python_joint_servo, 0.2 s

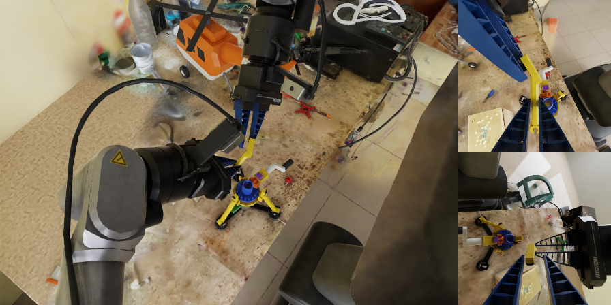R joints -75 -68 84 -101 43 -51 -58, 293 -45 251, -27 69 -67, 26 72 64, 28. L joints -46 46 -44 -97 -77 -69 -20, 291 2 215, -26 -72 -65, -94 35 0, 10. Camera 156 215 733, 27 -40 -88, -82 -57 0
right.servo_j([-1.304, -1.195, 1.463, -1.769, 0.742, -0.892, -1.004])
right.gripper.move(0.028)
left.servo_j([-0.795, 0.794, -0.771, -1.695, -1.344, -1.210, -0.350])
left.gripper.move(0.010)

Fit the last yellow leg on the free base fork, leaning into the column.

right.servo_j([-1.258, -1.159, 1.463, -1.758, 0.745, -0.849, -1.057])
right.gripper.move(0.029)
left.gripper.move(0.000)
